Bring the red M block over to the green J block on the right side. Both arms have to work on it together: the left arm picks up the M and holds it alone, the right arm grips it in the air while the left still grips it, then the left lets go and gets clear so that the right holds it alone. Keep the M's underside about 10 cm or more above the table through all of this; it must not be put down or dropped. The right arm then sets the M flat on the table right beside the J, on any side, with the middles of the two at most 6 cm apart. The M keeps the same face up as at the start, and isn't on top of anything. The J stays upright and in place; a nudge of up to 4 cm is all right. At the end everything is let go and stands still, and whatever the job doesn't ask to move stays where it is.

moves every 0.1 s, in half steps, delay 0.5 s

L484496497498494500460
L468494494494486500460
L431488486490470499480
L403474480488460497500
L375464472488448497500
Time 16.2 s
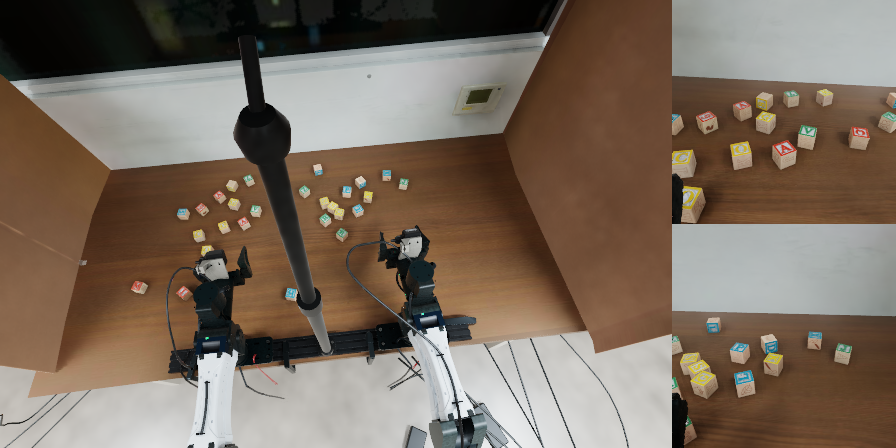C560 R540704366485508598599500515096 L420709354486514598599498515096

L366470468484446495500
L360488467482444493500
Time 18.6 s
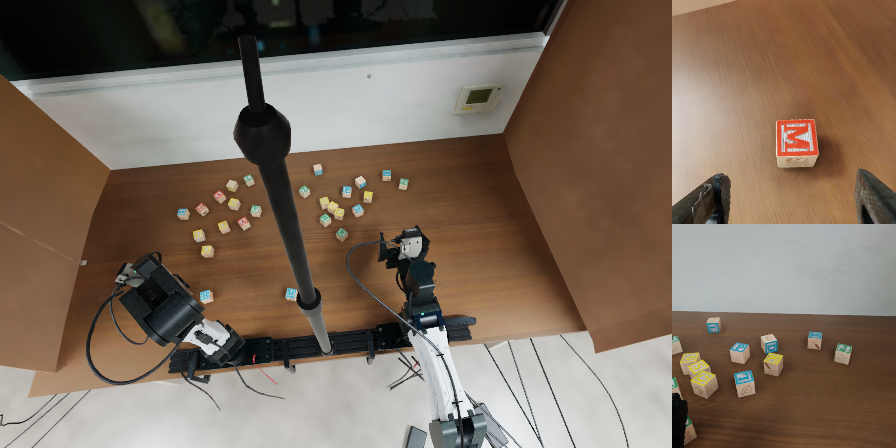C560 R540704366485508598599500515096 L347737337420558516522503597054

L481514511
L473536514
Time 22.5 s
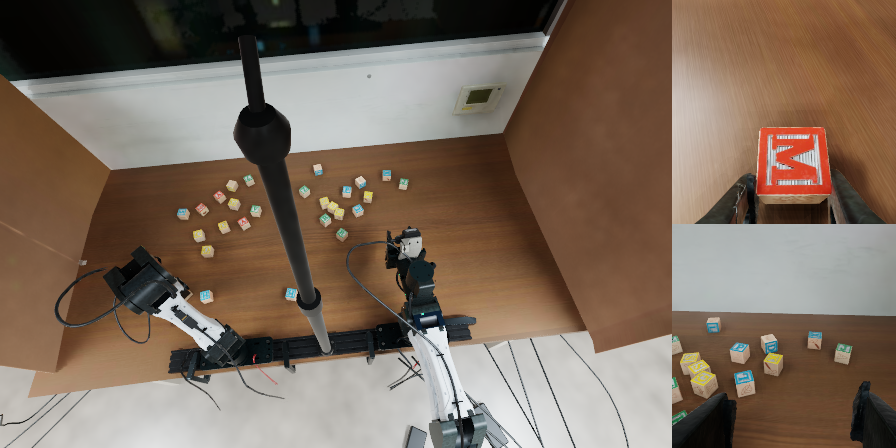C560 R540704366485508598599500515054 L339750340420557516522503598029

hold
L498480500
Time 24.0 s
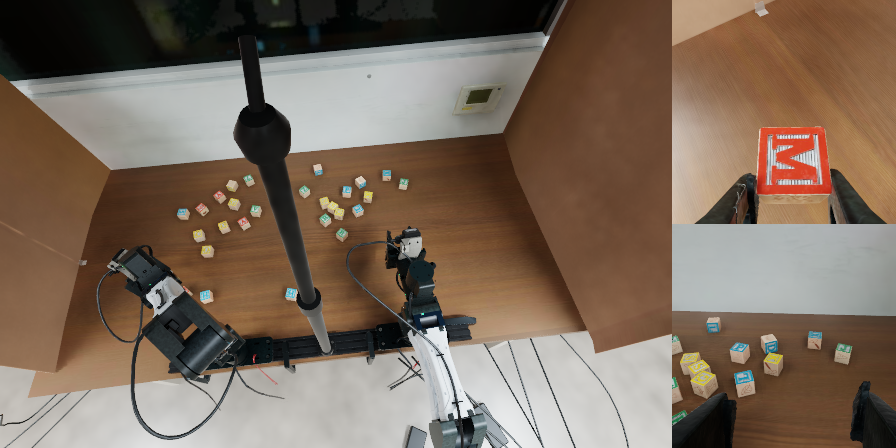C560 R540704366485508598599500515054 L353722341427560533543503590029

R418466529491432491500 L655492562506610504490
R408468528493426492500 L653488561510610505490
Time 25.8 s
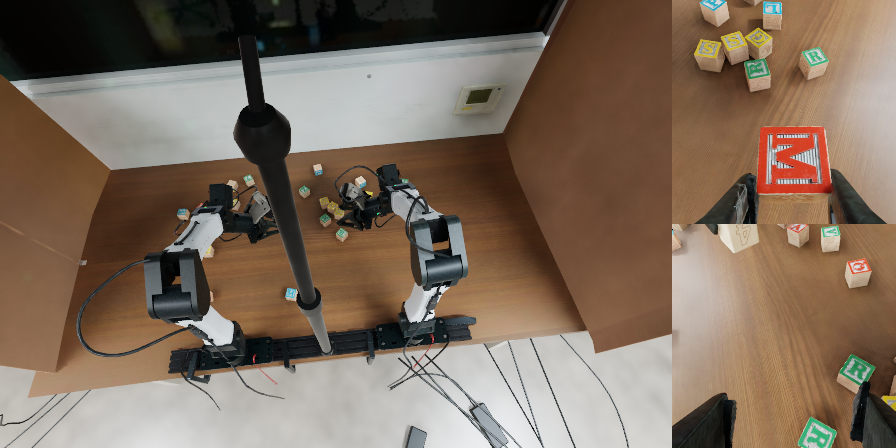C560 R498713383416554507517513598054 L455718377572562531544494410029

R490486507510492505500 L518486507507510488490
R492486507506494504500 L518486507507508488490
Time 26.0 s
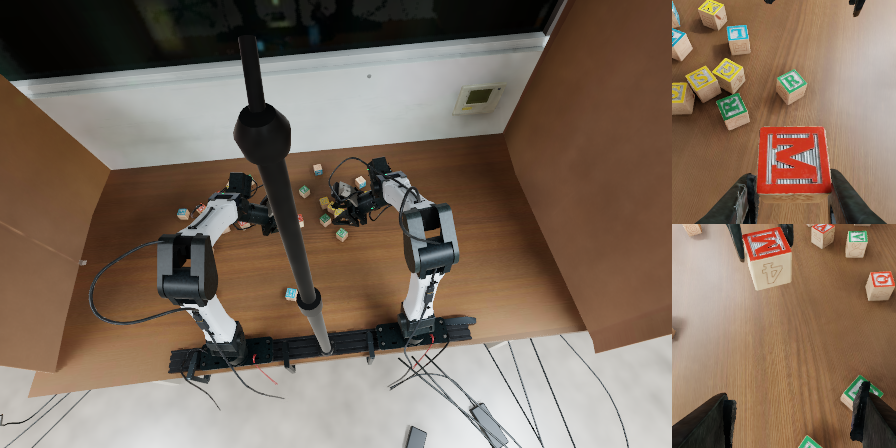C560 R492713384417556494500509600054 L468717381577562516524496403029

R492486507506496504500 L516488507507508488490
R492488507504496504500 L516488505505508488490
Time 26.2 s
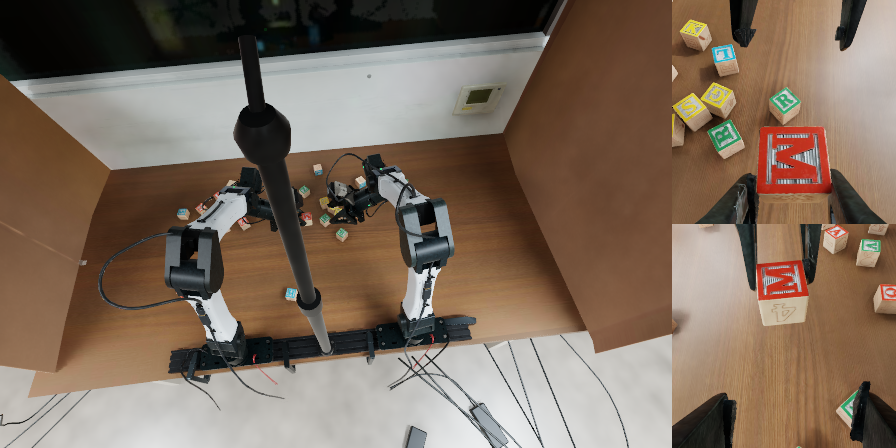C560 R491713384418556491493507600054 L473717382578561512518498402029

R492492504 L514490507505506490490
R494494504 L512490505504504492490
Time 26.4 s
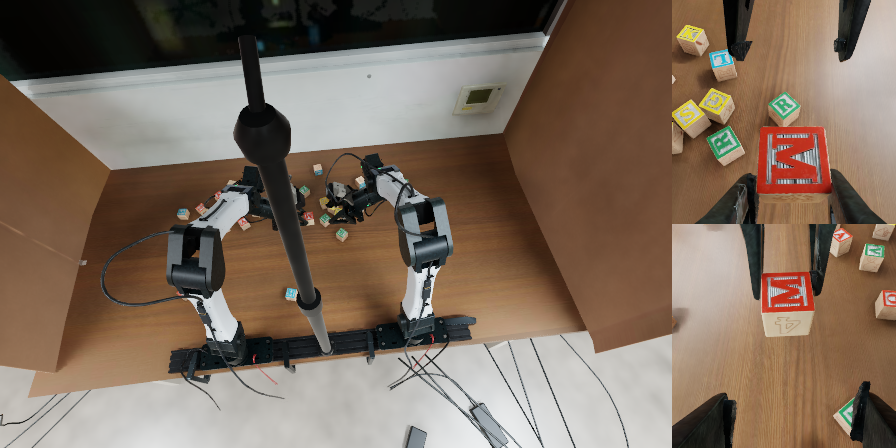C560 R490713384418556489490504599054 L474717382578561511515498401029

R494496500 L506494502504502496490
R496496500 L502496500
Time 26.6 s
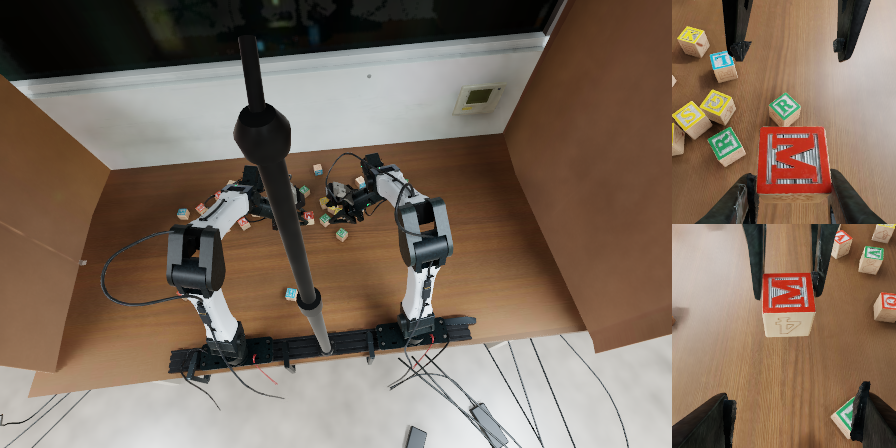C560 R490713384418556490489502599054 L474717382579561511515499401029

R498496498
hold
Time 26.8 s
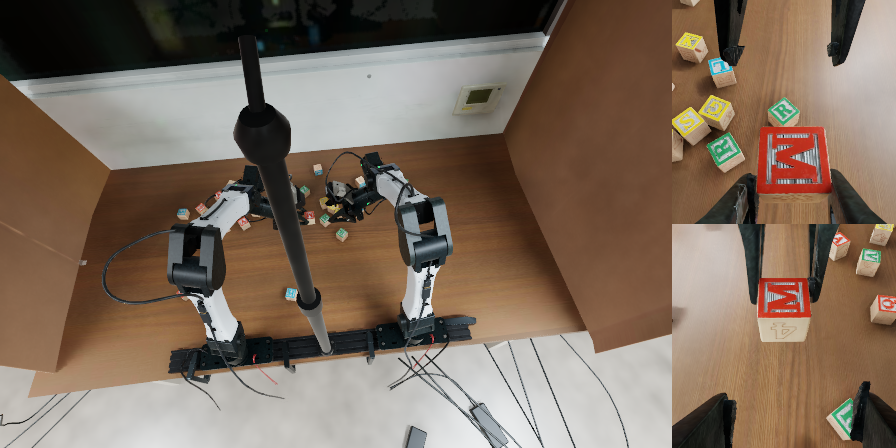C560 R489712385418556490489501599054 L475716382580559510514499401029

hold
hold
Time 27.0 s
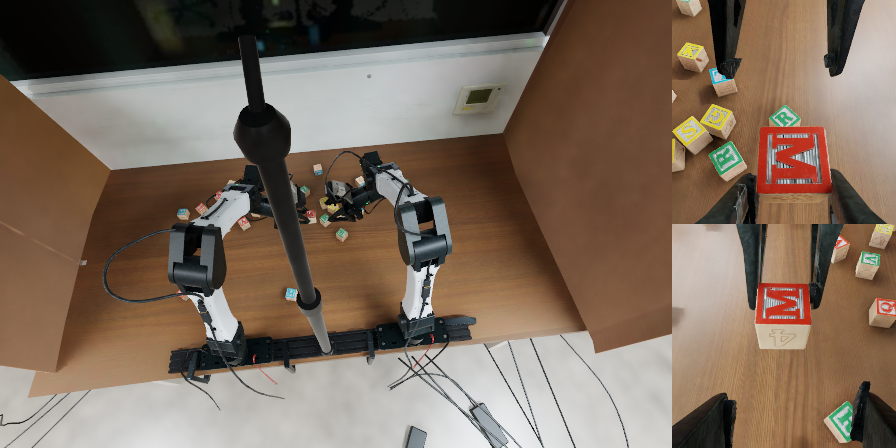C560 R489712385418556489488501599054 L476715383582557510512500401029

R488502497
R478504495
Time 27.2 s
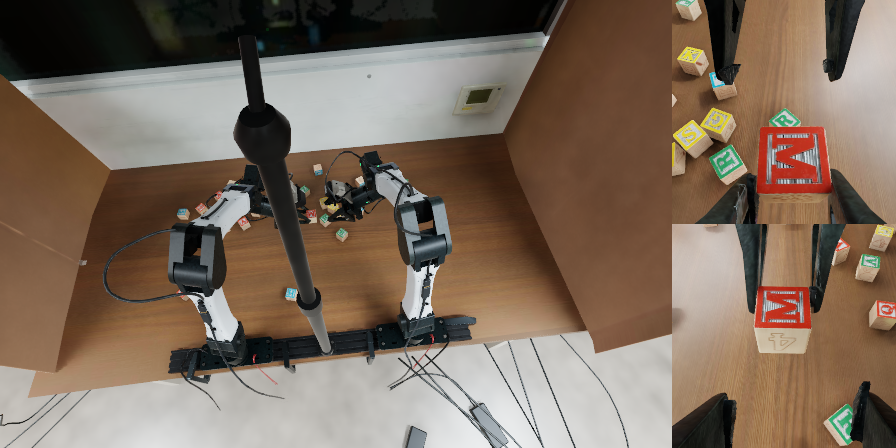C560 R489712385417555489487501599054 L476715383582556510512500401029

R461506490
R453510487
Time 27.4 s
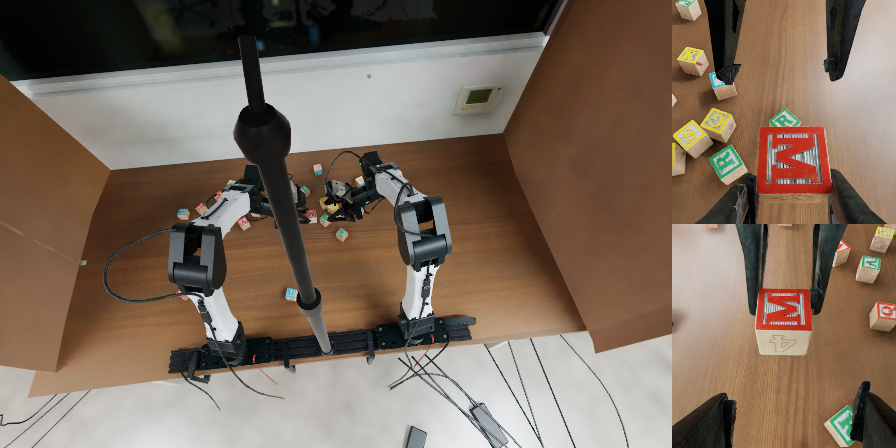C560 R488711385417555489487501599054 L476715383582556510512500401029

R461514484492506496500
R473518482490508493500
R493516490490508493500
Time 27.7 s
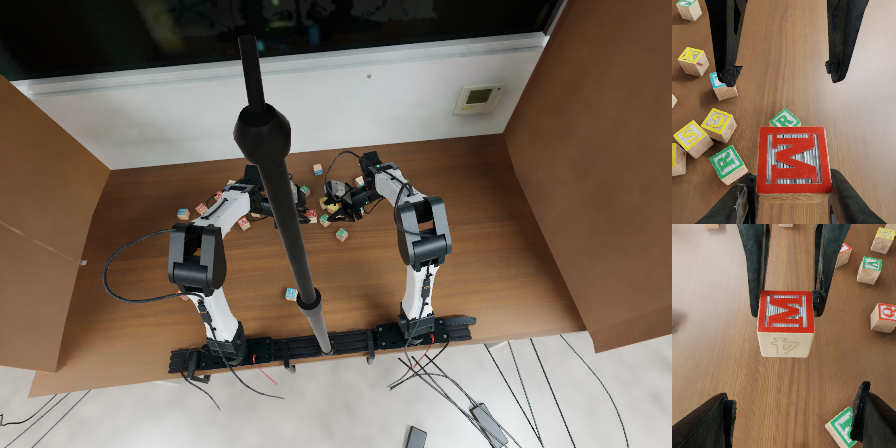C560 R487711385417555489486500599054 L476715383582556510512500401029

R502514492492508494500
R508512496496506494500
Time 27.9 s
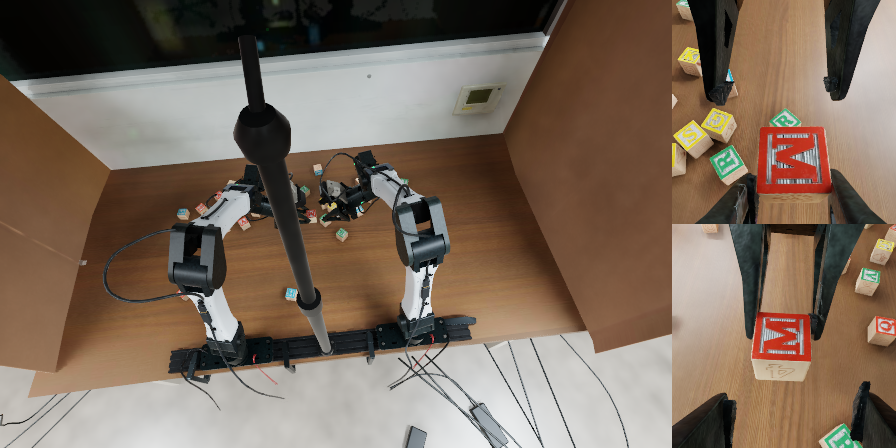C560 R483711385417554489485497599054 L476715383582556510512501401029

R508512495496506494500
R508510495498504494500
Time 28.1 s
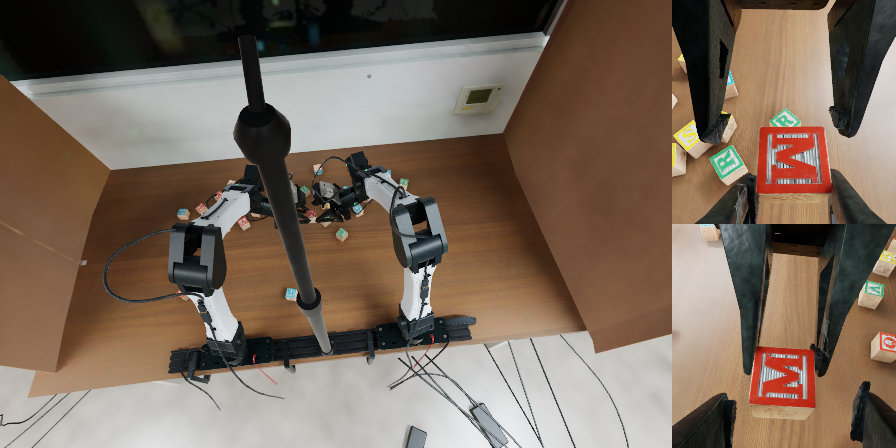C560 R479711384416553488484497599054 L476715383582556510512501401029

R508510495498504494500
R506506496
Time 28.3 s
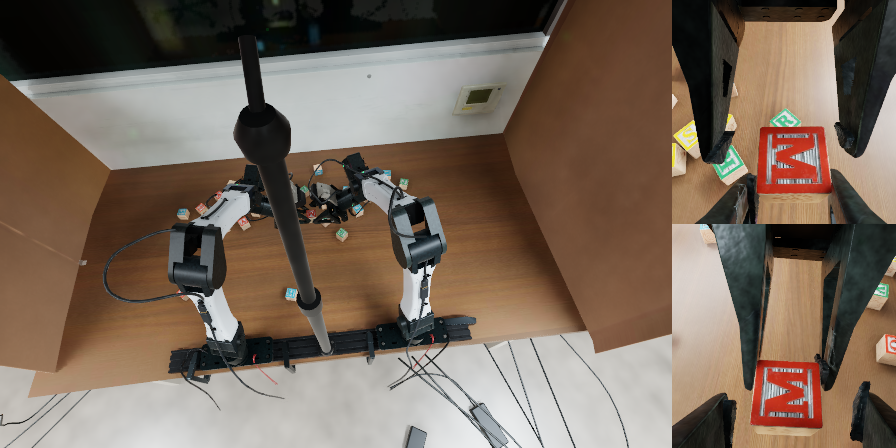C560 R477711383416553488485499599054 L476715383582556510512501401029

R504500498
R502496500
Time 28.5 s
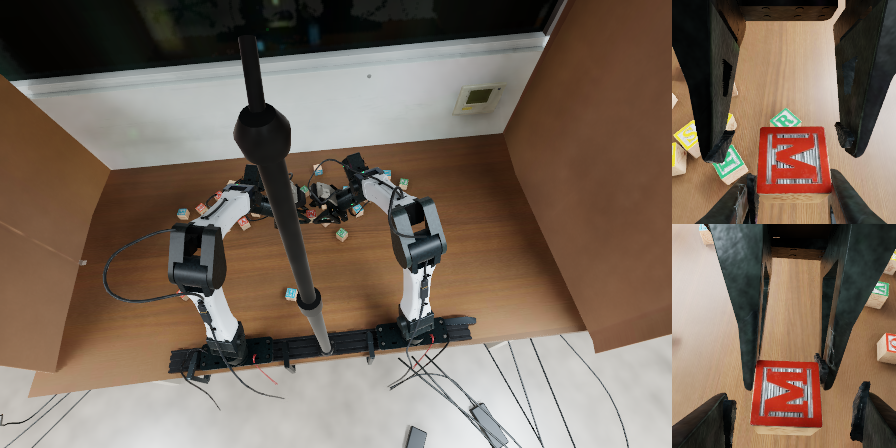C560 R477711383416553488485500599054 L476715383582557510512501401029

R502492500
R500492500
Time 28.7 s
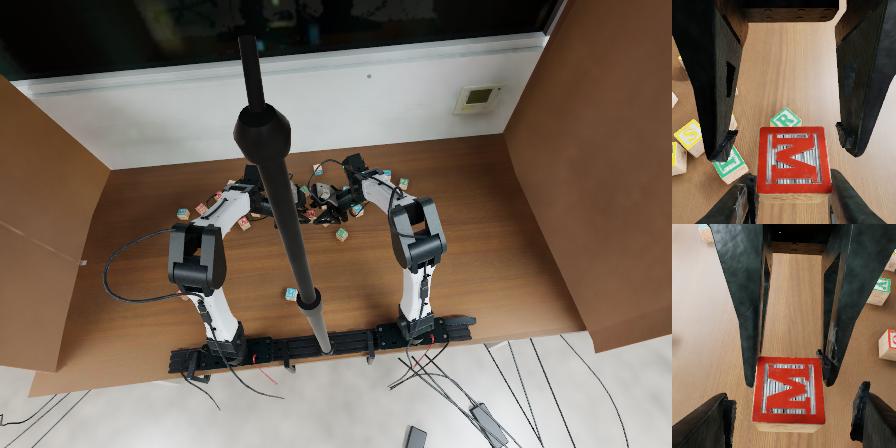C560 R478712383417554488486501599054 L476715383582557510512501401029

R500494500
hold
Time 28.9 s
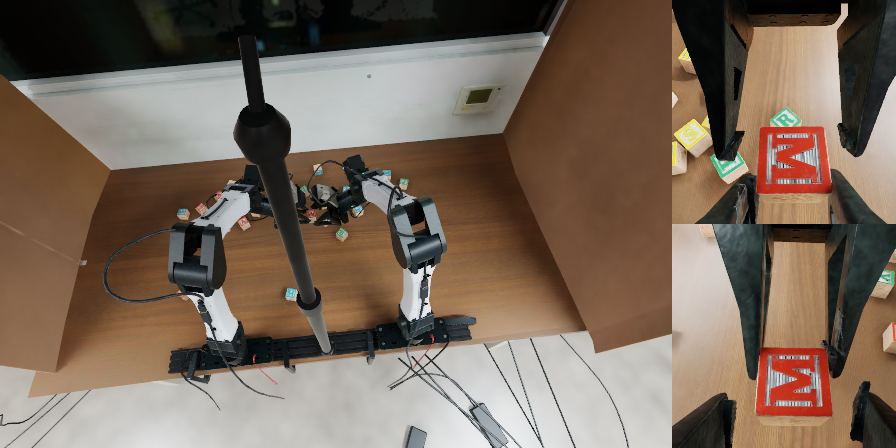C560 R478714383418555488487502599054 L476715383582557510512501401029

hold
hold
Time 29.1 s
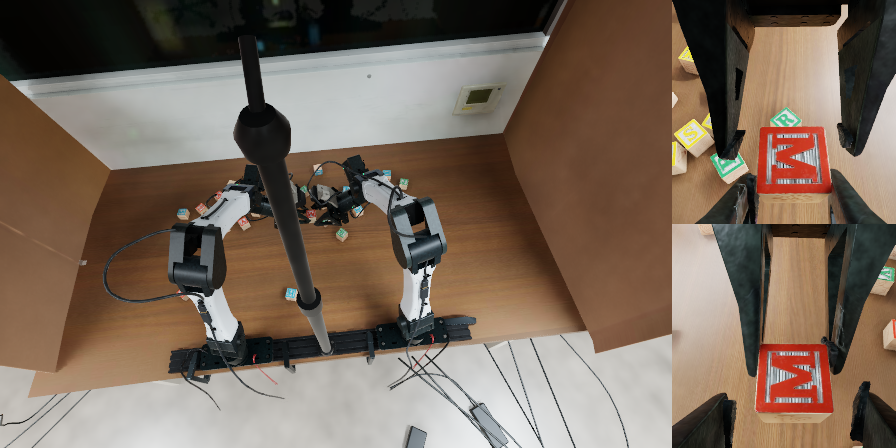C560 R478714383418556488487502599054 L476715383582557510512501401029

R500500500500500502460
R500500500500500502460
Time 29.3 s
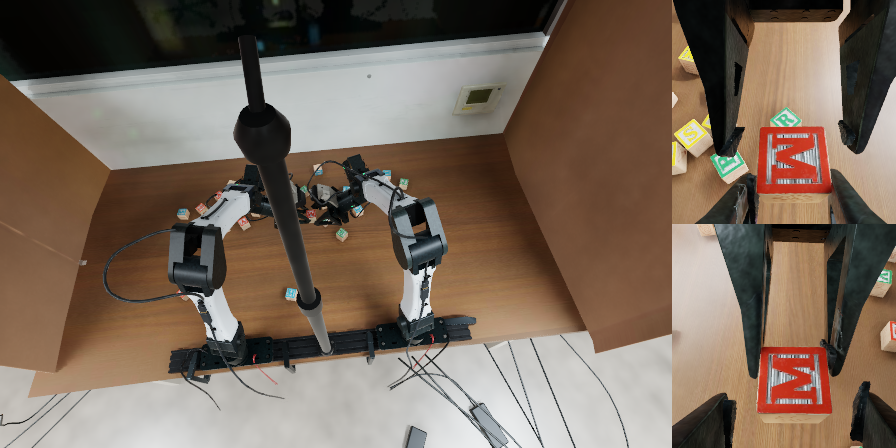C560 R479713383418556489487501599054 L476715383582557510512501401029

R500500500500500502467
R500500496498500502472
R500500498498500500472
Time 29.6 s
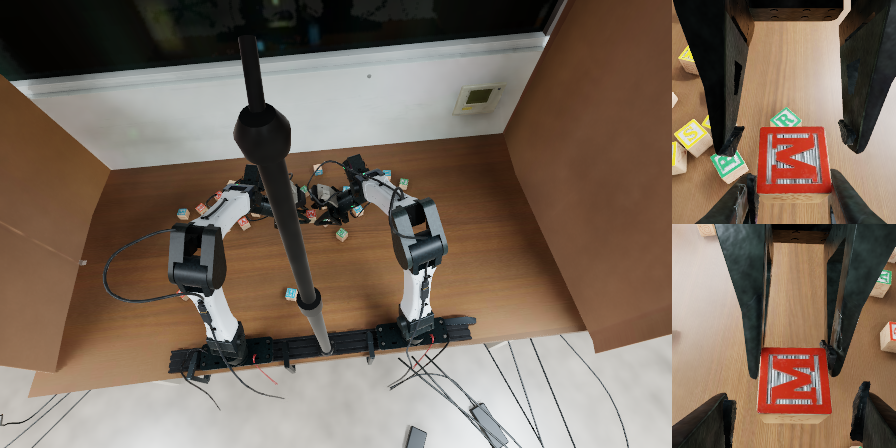C560 R479713383418556489487501599054 L476715383582557510512501401029

R500498498498500500472
hold
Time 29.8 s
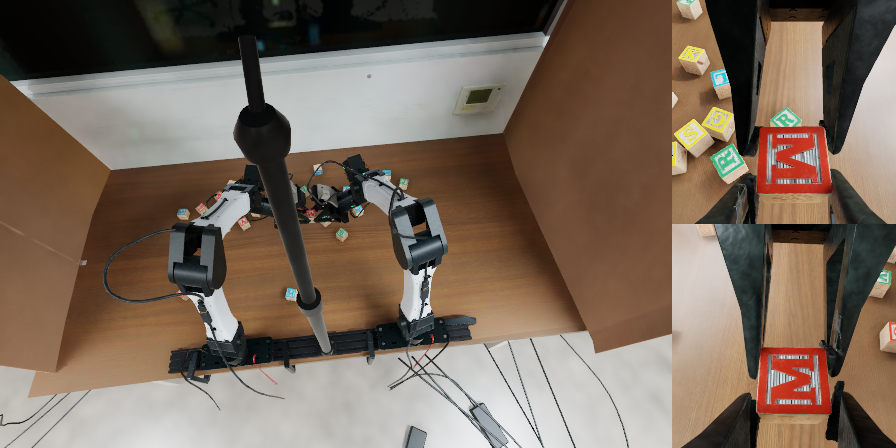C560 R479713383418556489487501599031 L476715383582557510512501401029

hold
hold
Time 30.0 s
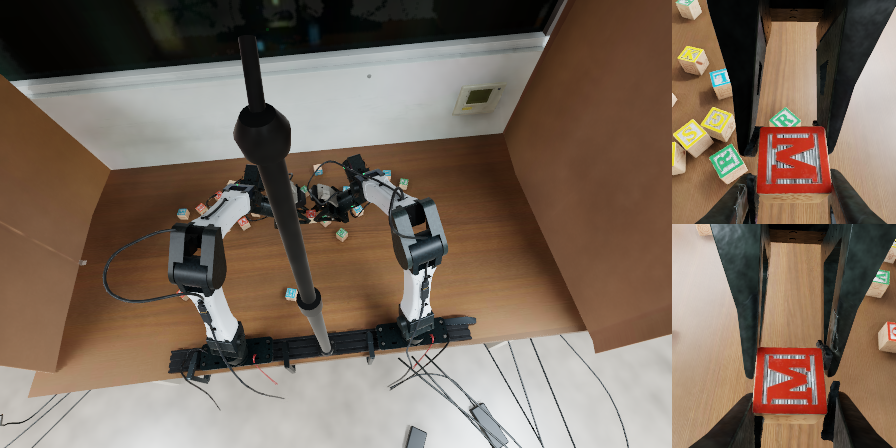C560 R479713383418556489487500599029 L476715383582557510512500401029

hold
L500500502500500500532
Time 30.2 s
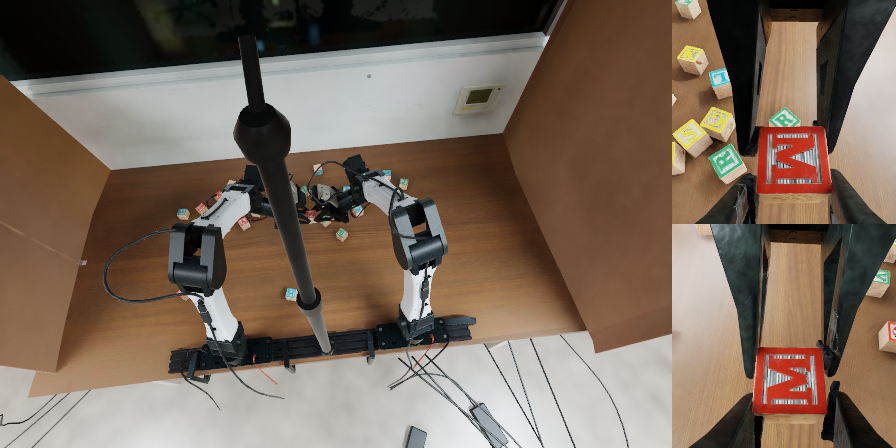C560 R479713383418556489487500599029 L476715383582557510512500401029

L500500502500500500532
L500500500500500500524
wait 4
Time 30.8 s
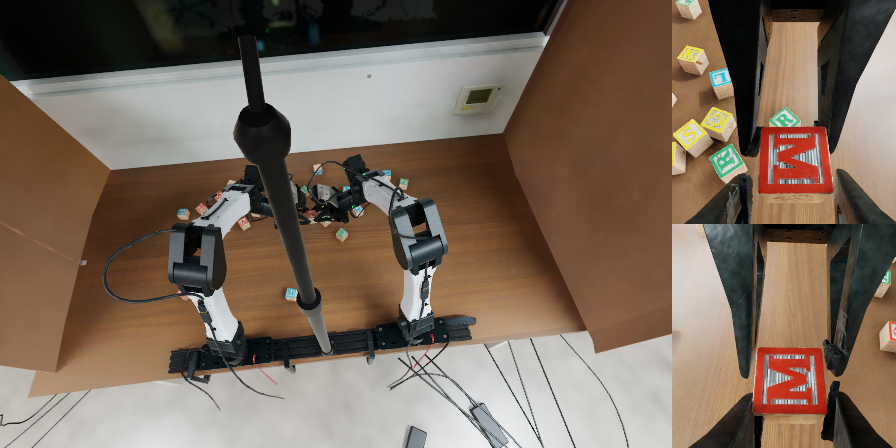C560 R479713383418556489487501599029 L476715383582557510512501401035

hold
L488500499
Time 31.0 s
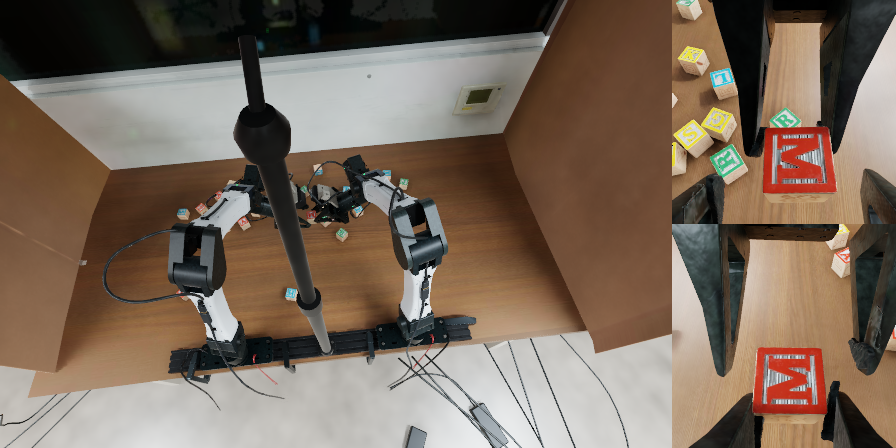C560 R479713382418556489487502599029 L476715383582557510512501401060

L476500499
L454496493
L430488498
R512496507502508502490 L410474500506502496500
R523496511502516502490 L404460504514504495500
R555498517500534500490 L409454510520506495500
R585506523494550498490 L419460509520508495500
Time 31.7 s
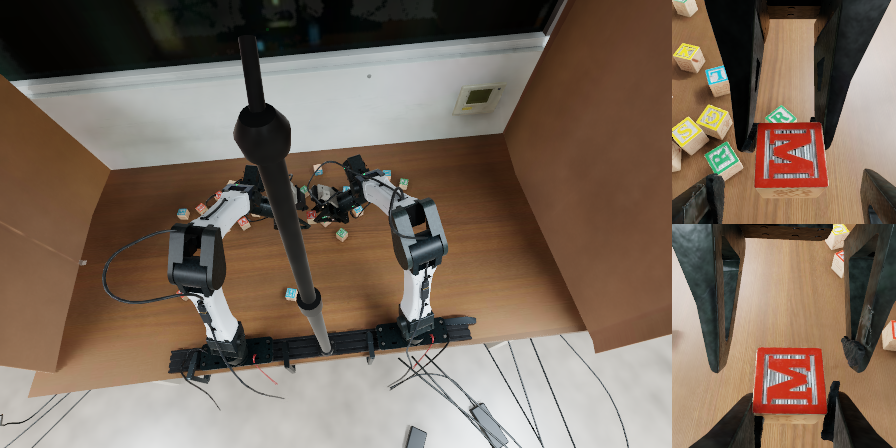C560 R479713382418556489487502599029 L475716382581558509512498401060

R612512537488570495490 L441470512518508497500
R626518544486580495490 L455482513514508497500
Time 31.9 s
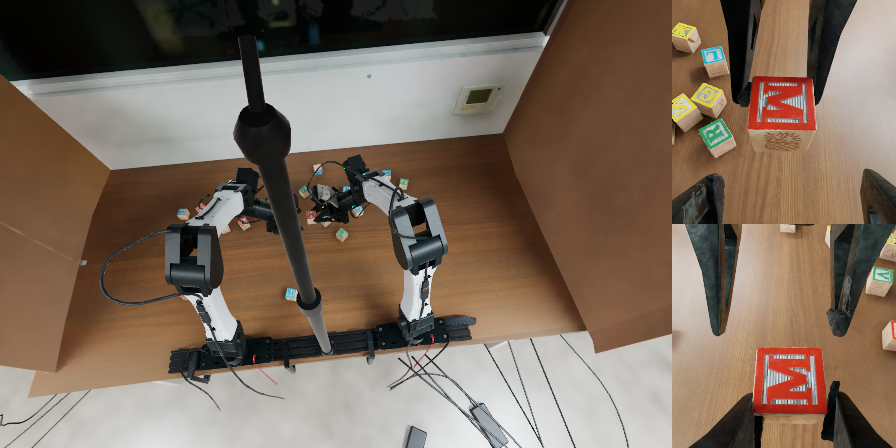C560 R479713382418556489488501599029 L469716380581559507514494401060

R635524548482588495490 L475496514508506496500
R639528551480592497490 L485506515506504496500
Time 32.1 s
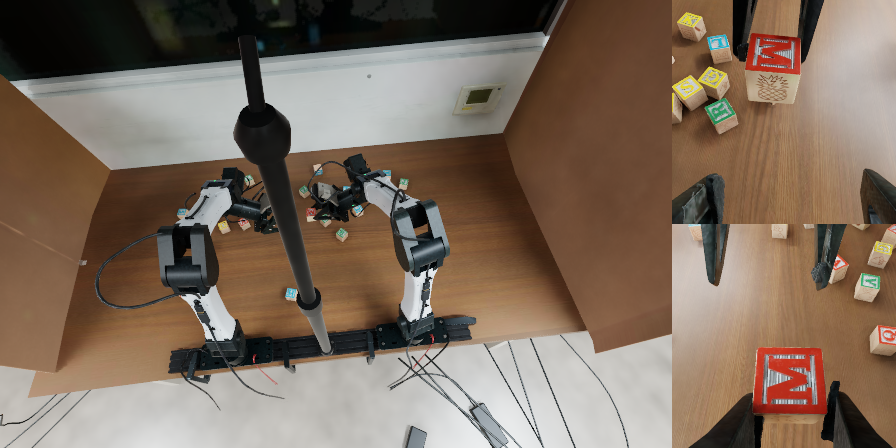C560 R479712384417555492489498599029 L462714379581559508515493401060

R639534555480594497490 L493510514
R641538555482596497490 L493508512
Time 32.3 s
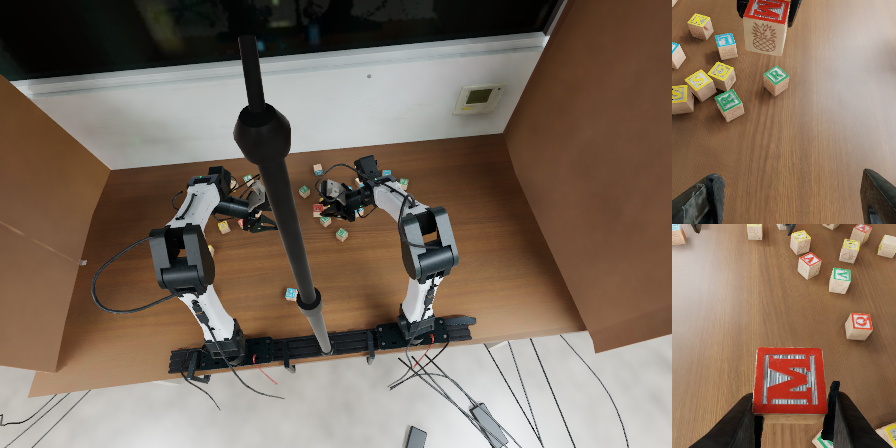C560 R484710386415553502500496600029 L455710378581558509514495401060

R645544555482598499490 L493508512
R649548553484598499490 L493508512
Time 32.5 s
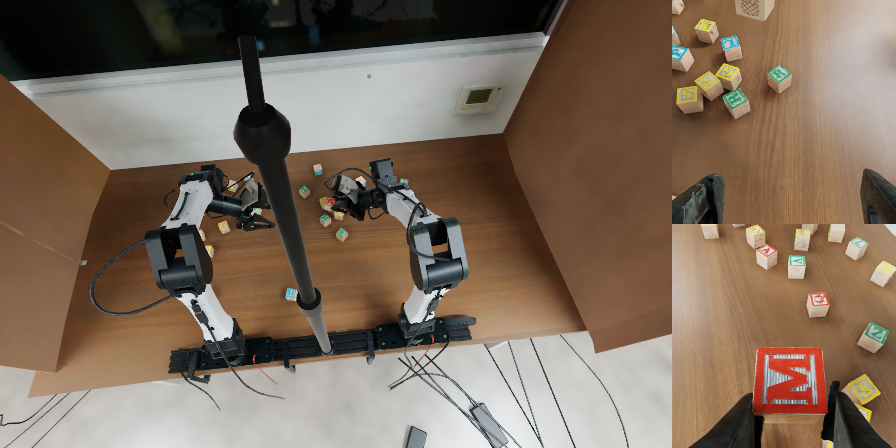C560 R495708391418552523524494597029 L451706378581558510512500401060

R649562553484600499490 L495508510
R649572549486600499490 L498502506
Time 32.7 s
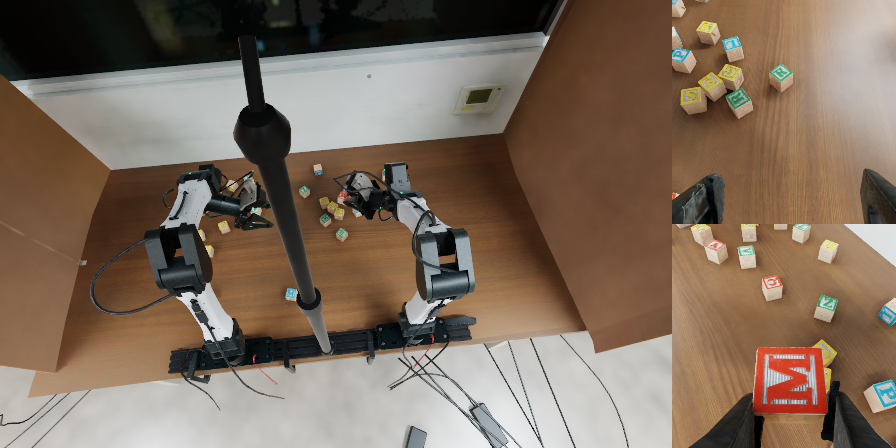C560 R503707395422551537540495592029 L450706378581558510511501401060

R640602543484602499490 L500498504
R632634536482604501490
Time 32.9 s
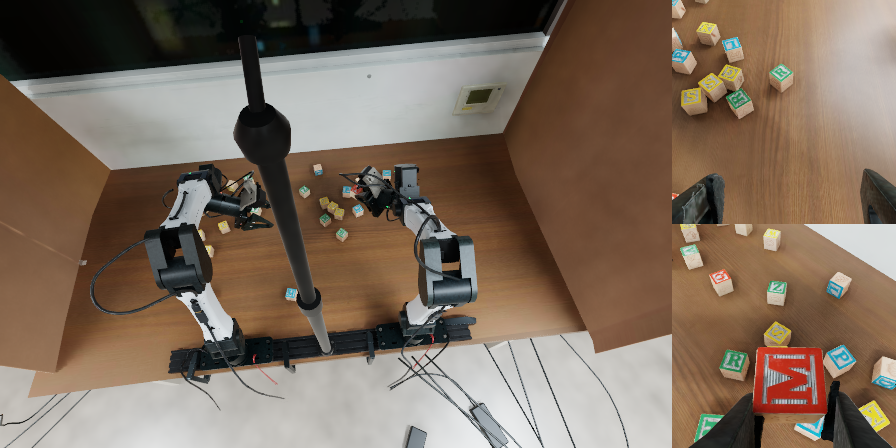C560 R513707401432551552559496581029 L450706378581558510511502401060

R607654521480598501490
R586652509480592501490
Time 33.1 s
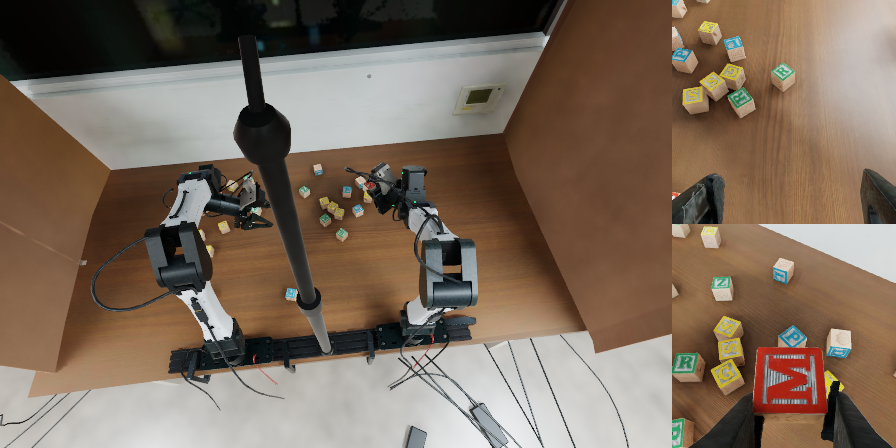C560 R526709407449551569580498561029 L450707379581557510511502401060

R558622496484574499490
R549596489488560497490
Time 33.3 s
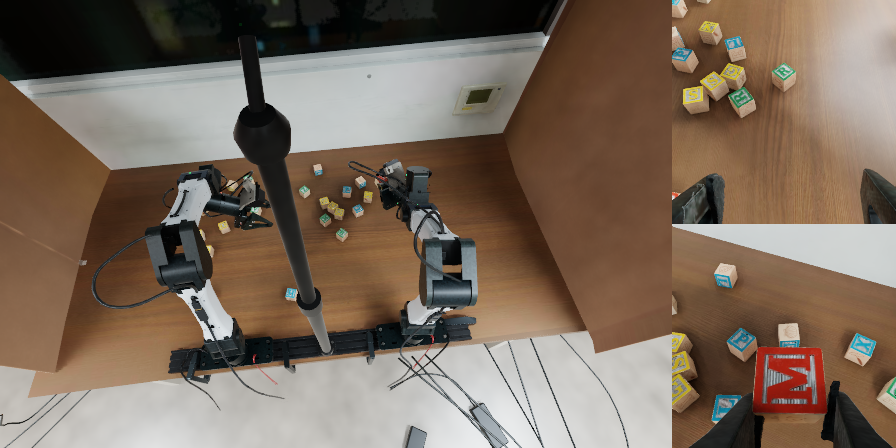C560 R535709413465550580591498541029 L450708380582557510511502401060

R543560485492544496490
R535546482492530494490
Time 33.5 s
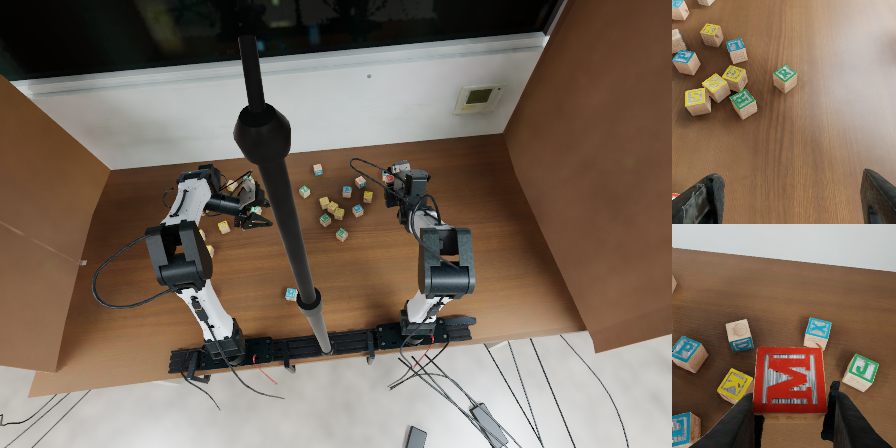C560 R543717418483550585598500520029 L450707380582556510511502401060

R527534482492520494490
R521532483492514494490
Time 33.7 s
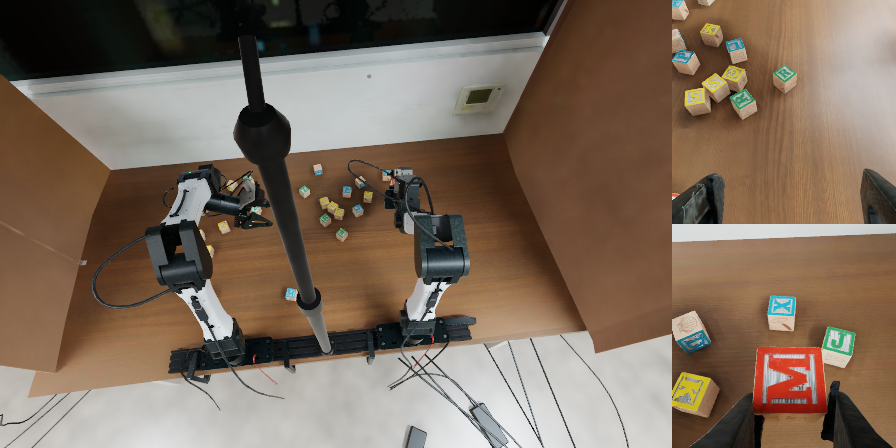C560 R547725420495553585600501505029 L450707380582556510511502401060

R517532485492510494490
R515532485492508494490
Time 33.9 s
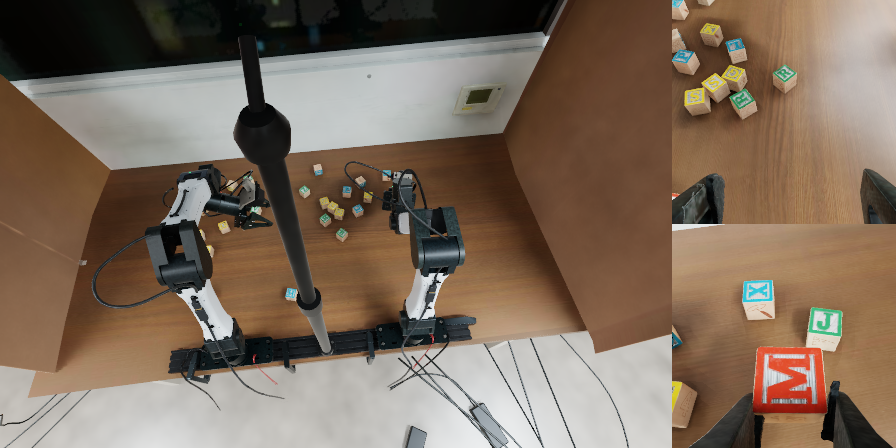C560 R549731421506555584600502491029 L450707380582556510511502401060

R511528485494506494490
R507520486496504496490
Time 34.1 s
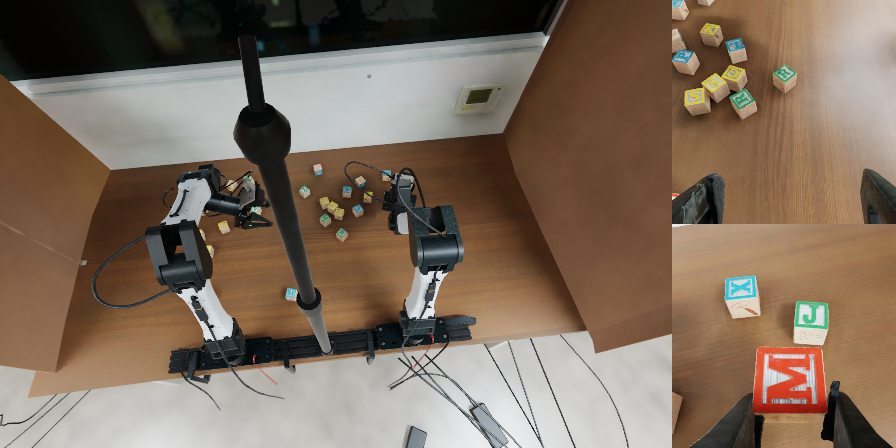C560 R551733420513555583599502484029 L450707380582556510511502401060

R504512492
R502504498
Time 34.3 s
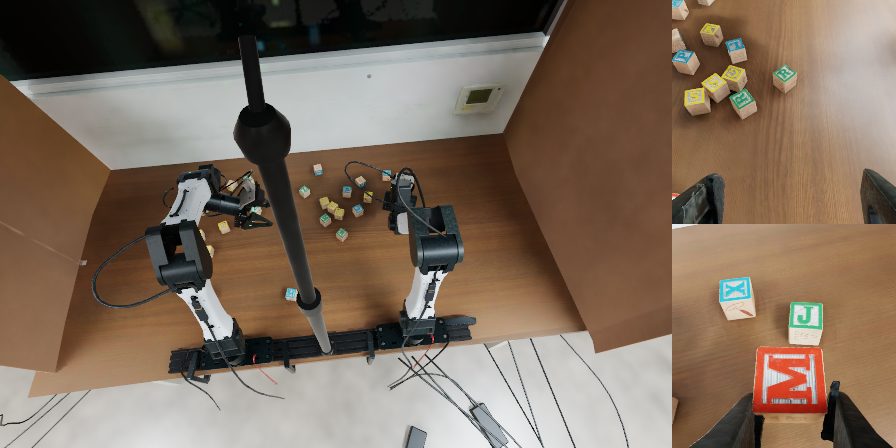C560 R552733420514555582598502482029 L450707380582556510511502401060

hold
hold
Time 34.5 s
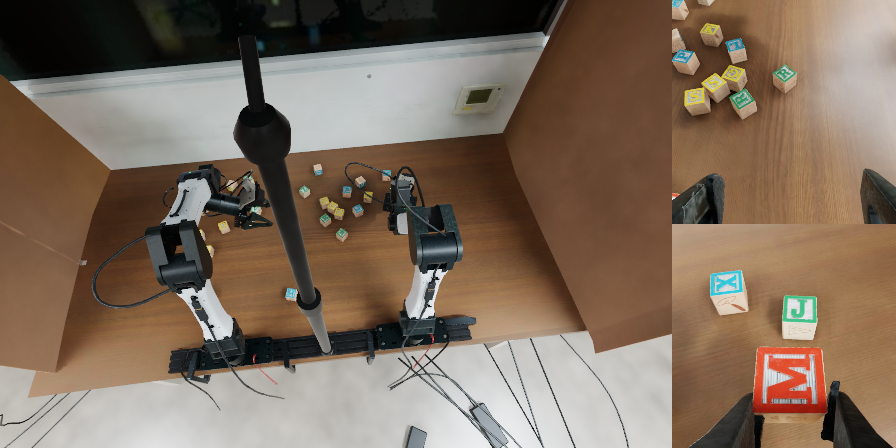C560 R552735420516556581598500480029 L450707380582556510511502401060

R501502510
R505504520500500500490
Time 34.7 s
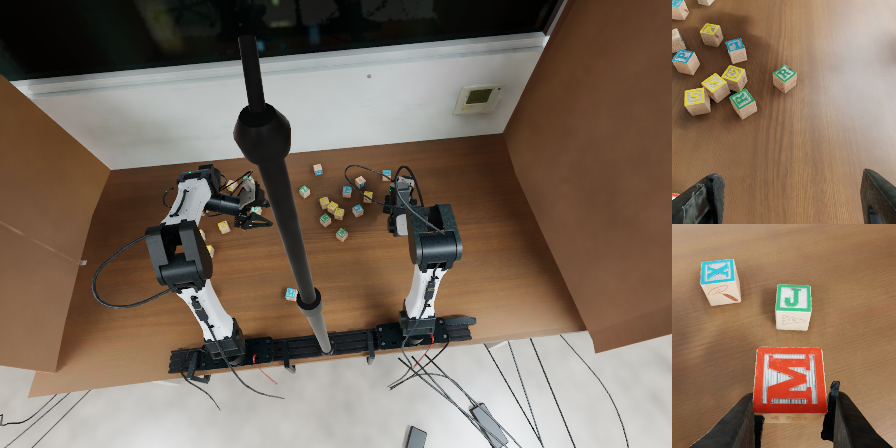C560 R553737419518557580598499479029 L450707380582556510511502401060

R510510539500504500490
R514504559504506500490
